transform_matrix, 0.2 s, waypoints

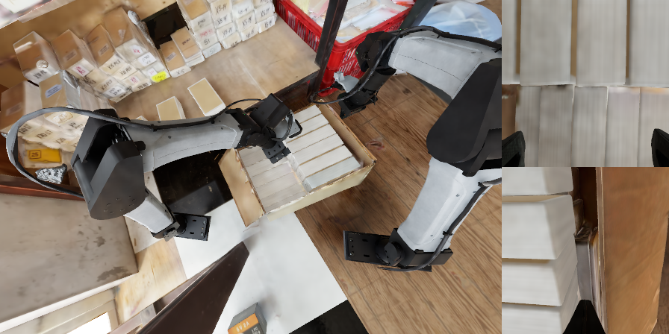R 430 -226 28, -3 13 -99, 47 -87 -13, 0. L 304 -5 32, 24 -35 -91, -85 -52 -3, 84. Camera 54 -10 567, 29 17 -94, 10 -98 -15
right matrix: 0.880 0.474 -0.027 0.430 0.473 -0.871 0.134 -0.226 0.040 -0.131 -0.991 0.028; gripper: 0.000
left matrix: 0.465 -0.852 0.240 0.304 -0.779 -0.523 -0.347 -0.005 0.421 -0.026 -0.907 0.032; gripper: 0.084

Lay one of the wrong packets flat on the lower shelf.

right matrix: 0.874 0.479 -0.084 0.419 0.486 -0.861 0.147 -0.221 -0.002 -0.169 -0.986 0.017
left matrix: 0.453 -0.865 0.214 0.298 -0.793 -0.501 -0.346 -0.007 0.407 -0.012 -0.913 0.025
